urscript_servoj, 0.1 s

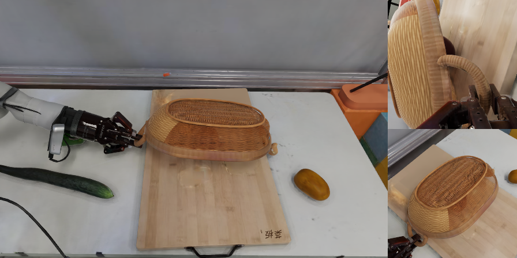R joints -162 -10 338 -96 163 55 22, 481 125 60, 29 -88 -38, -45 22 -87, 21. Camera 97 -188 629, 63 24 -74, 36 -93 1
servoj([-2.8285, -0.1669, 5.9046, -1.6721, 2.8408, 0.9578, 0.3826])
rq_move(198)

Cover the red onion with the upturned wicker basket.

servoj([-2.8424, -0.1644, 5.8994, -1.6885, 2.8072, 0.9387, 0.3149])
rq_move(255)
